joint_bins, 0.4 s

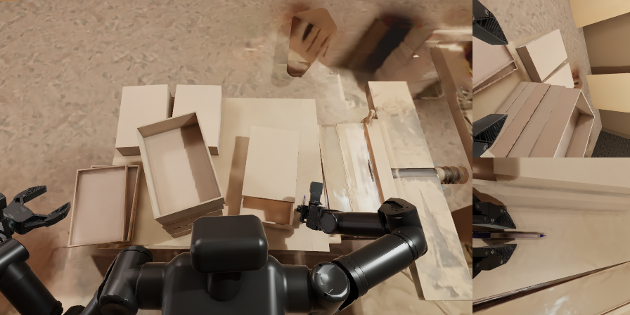R joints 103 -117 -43 -109 -116 -10 -37, 333 -325 24, 33 -5 -94, -14 -99 0, 25. L joints 28 36 77 -119 11 48 -94, 264 550 427, 71 -41 -57, -49 -87 2, 103. Camera 1 -33 1341, 40 2 -91, 2 -100 -1

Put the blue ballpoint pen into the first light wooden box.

131 125 128 132 127 126 130 62 128 128 128 128 128 128 128 255
